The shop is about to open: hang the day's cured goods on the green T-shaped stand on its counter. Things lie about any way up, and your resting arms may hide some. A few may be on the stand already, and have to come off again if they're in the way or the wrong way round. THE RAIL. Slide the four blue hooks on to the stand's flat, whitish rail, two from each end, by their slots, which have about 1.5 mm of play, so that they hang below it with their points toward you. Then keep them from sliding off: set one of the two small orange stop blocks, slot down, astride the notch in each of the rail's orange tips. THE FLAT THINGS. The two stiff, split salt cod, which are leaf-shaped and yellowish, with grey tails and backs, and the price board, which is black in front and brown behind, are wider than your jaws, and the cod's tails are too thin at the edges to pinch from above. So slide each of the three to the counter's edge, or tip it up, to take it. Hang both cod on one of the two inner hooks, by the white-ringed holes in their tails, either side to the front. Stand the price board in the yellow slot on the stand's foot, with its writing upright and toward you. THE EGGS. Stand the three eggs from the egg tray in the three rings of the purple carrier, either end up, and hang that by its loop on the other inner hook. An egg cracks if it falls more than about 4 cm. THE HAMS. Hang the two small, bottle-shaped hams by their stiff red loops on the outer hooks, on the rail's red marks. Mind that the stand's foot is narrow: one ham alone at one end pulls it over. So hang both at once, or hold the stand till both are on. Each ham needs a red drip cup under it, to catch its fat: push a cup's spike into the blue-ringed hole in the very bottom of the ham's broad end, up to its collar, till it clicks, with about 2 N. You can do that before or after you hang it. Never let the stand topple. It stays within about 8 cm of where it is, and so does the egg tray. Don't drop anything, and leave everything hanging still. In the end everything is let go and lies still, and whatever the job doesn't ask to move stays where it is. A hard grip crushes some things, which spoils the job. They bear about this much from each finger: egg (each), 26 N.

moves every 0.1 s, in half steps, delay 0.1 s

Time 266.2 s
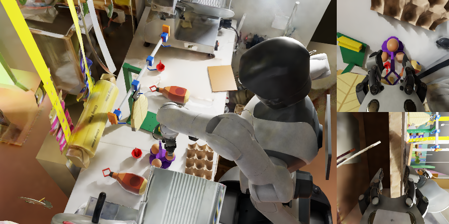C557 R596847515406500467500400500060e676782494 L501812402500600500512500401051e544700356

hold
R502474504501500497476
R506448504501502497476
R501438497500500500485e528470468
R497440493499498503500e524486461
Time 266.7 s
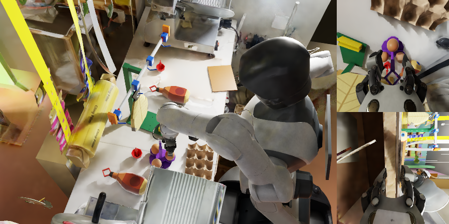C557 R596840515406501467499400500038e678778493 L501812402500600500512500401051e544700356

R496460500
R500486500
hold
hold
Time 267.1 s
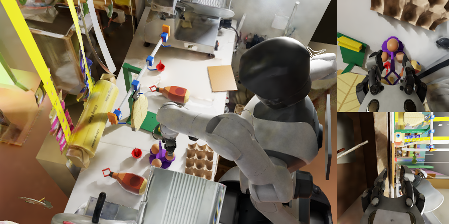C557 R596834515406499467501400500036e681776489 L501812402500600500512500401051e544700356

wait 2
R479500492
R458502483
R448502477499498503500
R449502479e497532488
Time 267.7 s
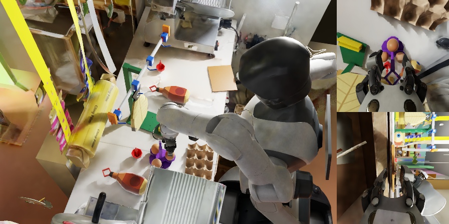C557 R590834514405500467501400500036e680777489 L501812402500600500512500401051e544700356

R460500483e498534481
R468494492
R483496496501500502464
R494498496498498501464
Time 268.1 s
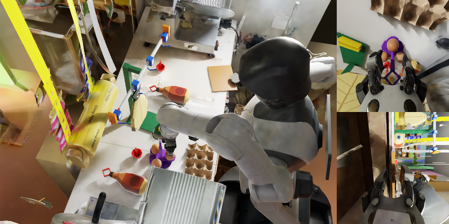C557 R583834511406499467501400500029e680781488 L501812402500600500512500401051e544700356

R498500496500500500478
R499502498500500500493
R499502498500500500493
R500502500500500500493
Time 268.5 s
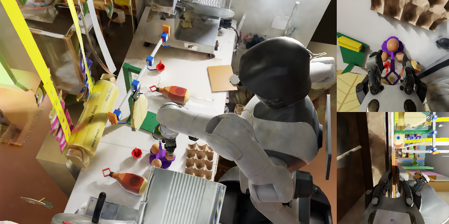C557 R583834510406498466502400500008e680781487 L501812402500600500512500401051e544700356

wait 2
R500480500
R500460500
R501448502e515482478
R502448499e514482477
R501448502
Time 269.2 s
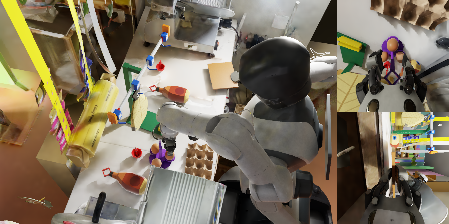C557 R583827510406499466501400501008e682778485 L501812402500600500512500401051e544700356

R501448502
R500468500
R502488499
hold
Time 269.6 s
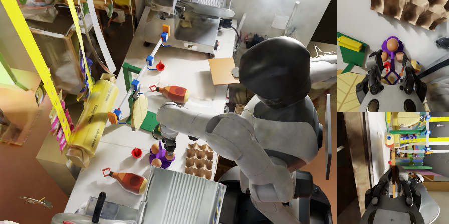C557 R583820510406499466501400500008e684774483 L501812402500600500512500401051e544699356

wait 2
L513482501510490502500
L529464502518480505500
L533452501520478506500
L533450501519478505500
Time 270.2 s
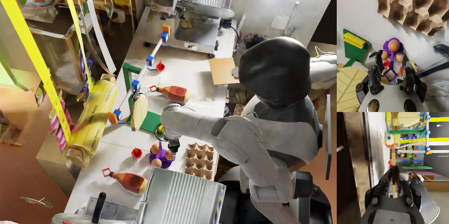C557 R583819510406499466501400500008e684774483 L504807402497600508521509403051e548696351

L530450500519478503500e559466466
L528452499519478503500e562470467
L522454495519478503500
L522454495520478502500
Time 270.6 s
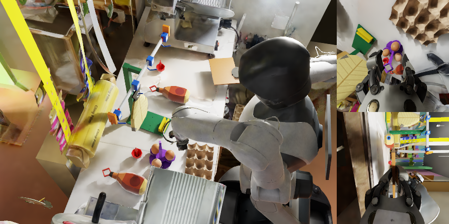C557 R583819510406499466501400500008e684774483 L511798403493597522537522410051e559690343

L512472497512486502500
L503490497
hold
hold
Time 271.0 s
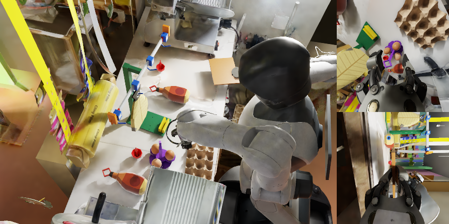C557 R583819510406499466501400500008e684774483 L513793402491596528544529415051e565688338

hold
L493494499503498501500e502500495
L475474502510490509500e512498482
L447442508521480519500e524496465
L425412502531470526500e538496451
L406382491540460531500e549498437
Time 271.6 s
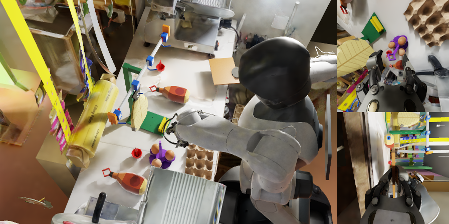C557 R583819510406499466501400500008e684774483 L505785403479591536549542424051e568687333

L397354473547450534500e558504427
L397332449553442536500e566512417
L405320417558436534500e569522409
L423322388565432528500e570534406
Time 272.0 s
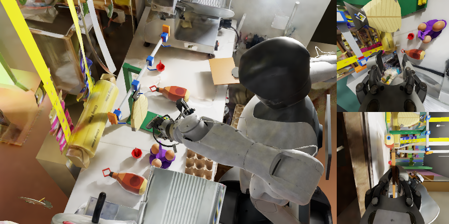C557 R583819510406499466501400500008e684774483 L484754395442565548557575466051e580689318

L444340361569430518500e568546405
L470372345570430506500e560558406
L490408343571434497500e552568410
L512450357571442487500e543574418
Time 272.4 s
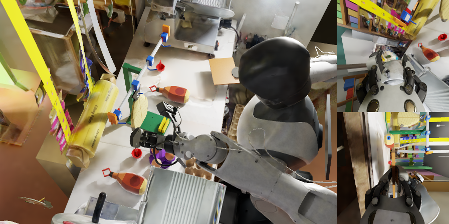C557 R583819510406499466501400500008e684774483 L473722361412535531546577544051e593701297

L528490379570452476500e531578425
L541520410565462469500e521578434
L550538443558472464500e511574445
L553544472551482462500e503568453
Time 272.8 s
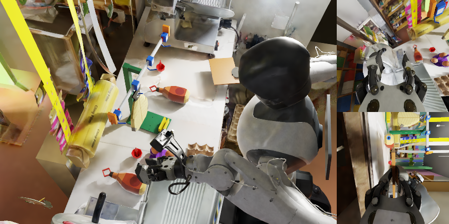C557 R583819510406499466501400500008e684774483 L481726341413544521538535585051e598715284

L551542493544490466500e497558464
L547536508536498471500e496548471
L536526513524500479500e494536481
L521514508514500487500e495520489
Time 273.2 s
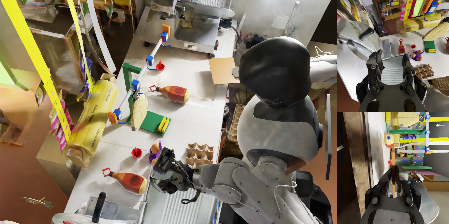C557 R583819510406499466501400500008e684774483 L489733341422555529539506592051e598724278

L509506505507500495500e498508496
hold
hold
hold
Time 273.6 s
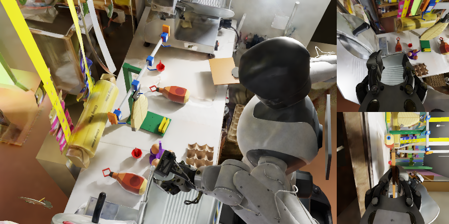C557 R583819510406499466501400500008e684772483 L491734342424557532539500592051e598727277

hold
R473466492493498490493
R448430486489496479493
R436414473491492474493
R437418466492492471493
R436422458494494470493
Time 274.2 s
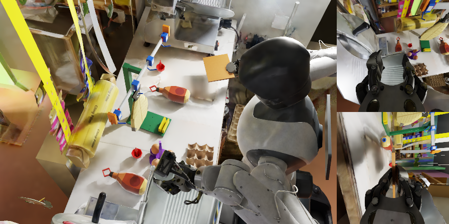C557 R571804507408513464482402510008e684762485 L491734342424557532539500592051e597727277

R434426454495496467493
R434432448496496467493
R432436444499498468493
R440448448501498471493
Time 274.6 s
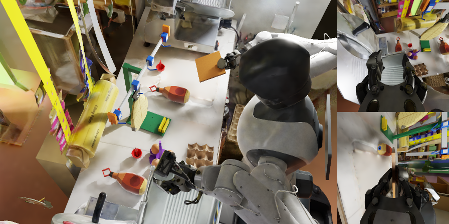C557 R559792499412531463461409515008e682753488 L491734342424557532539500592051e597727277

R446460451502498475493
R451468458503500477493
R450470454504498479493
R447472453502500480493
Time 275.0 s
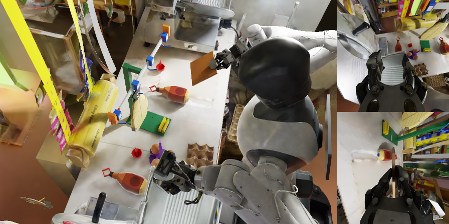C557 R548784491420548465444419517008e676751498 L491734342424557532539500592051e597727277

R450474454502500480493
R448480455504500479493
R443482455502502480493e395484580
R447484453500500480493e386498574
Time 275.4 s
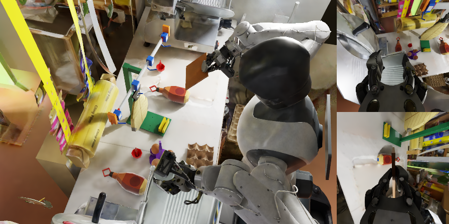C557 R537779481429563468430431519008e658752515 L491734342424557532539500592051e597727277

R445490454501502478493
R442492451500504476493
R441492445497502477493e267654545
R434494435495504474493e257622514
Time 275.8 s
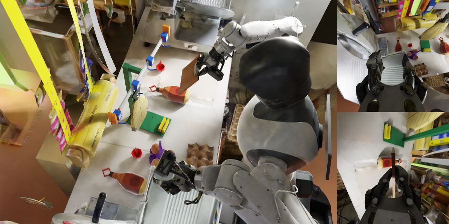C557 R529779477436572473423440521008e634758526 L491734342424557532539500592051e597727277

R429494422496502471493e275550493
R433494416499498472493e322478482
R438494429502500480493
R444502452505506481493
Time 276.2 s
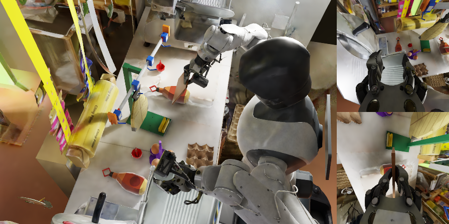C557 R516780464452583473413458527008e598766525 L491734342424557532539500592051e597727277

R448510451502506480493
R448514451502508480493
R450522450501508478493e427448458
R452524449501506478493
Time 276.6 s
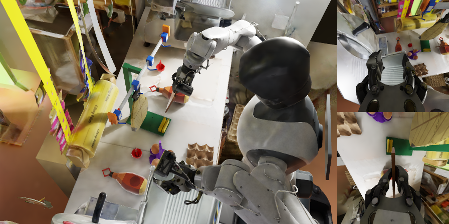C557 R507783455463589475409471531008e583757520 L491734342424557532539500592051e597727277

R455528452502508480493
R460532448499508478493e442462447
R464532452500506480493e452458449
R472518475502506490493
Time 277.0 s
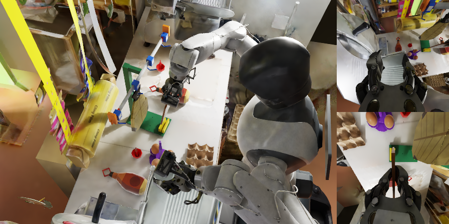C557 R499789444476594476408486536008e571750510 L491734342424557532539500592051e597727277

R481518478500504491493
R483520477500504489493e480470469
R486522478500504491493e485464470
R484514489504504494493
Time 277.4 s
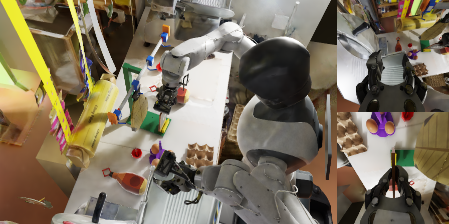C557 R495793439483595475408493538008e565746504 L491734342424557532539500592051e597727277

R489512490502502495493
R491510489e493472479
R492510492500502496493e498464481
R491506500
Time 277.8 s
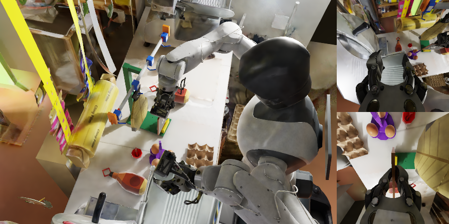C557 R493795435486596475408497539008e563742500 L491734342424557532539500592051e597727277

R490506498503502497493
R493508494
R493508494501502497493e498472481
R495506498e503472486
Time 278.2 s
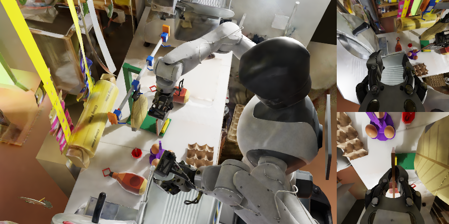C557 R492797433489596475408500540008e562739497 L491734342424557532539500592051e597727277

R495500509
R498500505
R497500503
R497500503
R497500503
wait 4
R501504502
R498510501
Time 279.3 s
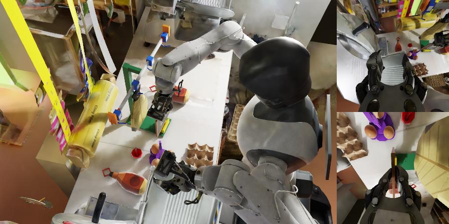C557 R491797434488596477409498541008e562736495 L491734342424557532539500592051e597727277

R500510500
R502512499e505482496
R500512500e506478493
R502508504503498501493
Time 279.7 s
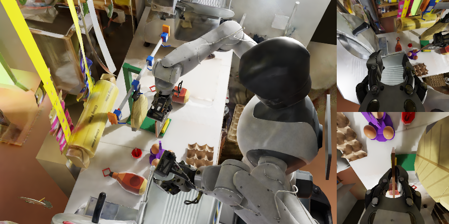C557 R491799434488596476409499541008e563735495 L491734342424557532539500592051e597727277

R502508499
R501510497
R502514499
R502512499
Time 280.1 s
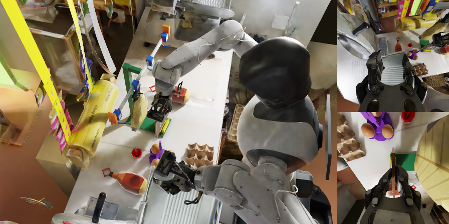C557 R491800434487596477408497540008e563734494 L491734342424557532539500592051e597727277

R502512499e503490497
R502512499e503488497
R503512501
R504508498
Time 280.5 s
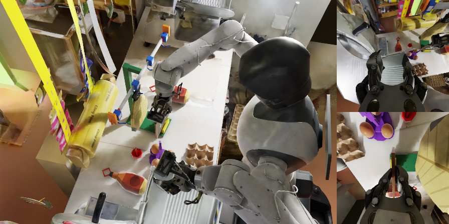C557 R491802434487596477408498540008e563733494 L491734342424557532539500592051e597727277

R502510499
R502514499
R502516499
R502512499
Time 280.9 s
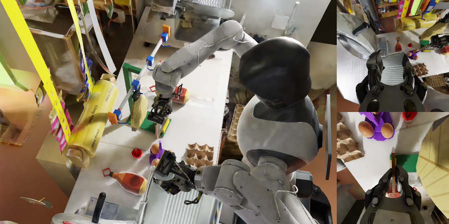C557 R491804434487596477408498540008e563733494 L491734342424557532539500592051e597727277

R502512499
R502512499
R502514499
R502512499
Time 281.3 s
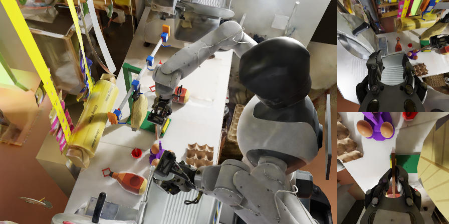C557 R491806434487596477408498540008e562734494 L491734342424557532539500592051e597727277

R503508501
R502504499
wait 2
R502502499500500500529
R502500499500500500529
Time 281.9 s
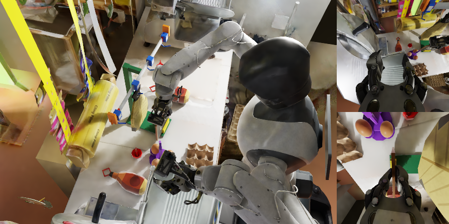C557 R491807434487596477408498540011e562735494 L491734342424557532539500592051e597727277

R502500499500500500522
R500500500500500500505
hold
hold
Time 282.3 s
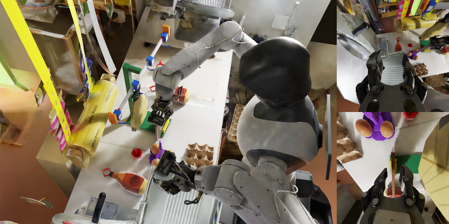C557 R491807434487596477408498540035e563734494 L491734342424557532539500592051e597727277

hold
R504466509
R510430518
R507424506492506508500
R510438493486512513500
R517468479479514518500
